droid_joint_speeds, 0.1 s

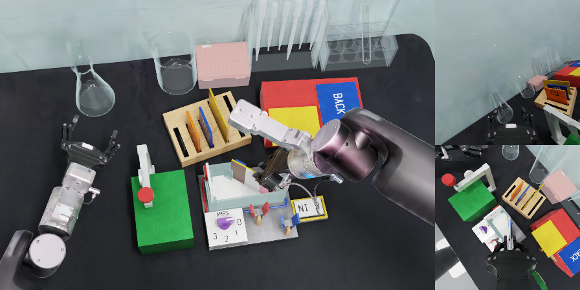R joints 72 41 -81 -91 65 57 10, 485 -66 118, 26 39 -88, 84 -54 1, 16. L joints -11 35 25 -81 -15 -8 2, 579 251 128, 96 -26 -8, -27 -89 -36, 69. Camera 96 35 1084, 42 -2 -91, -4 -100 0

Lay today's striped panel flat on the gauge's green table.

[-0.09, -0.17, -0.07, 0.21, -0.07, -0.13, -0.01, 0.76, 0.00, 0.00, 0.00, 0.00, 0.00, 0.00, 0.00, 0.00]
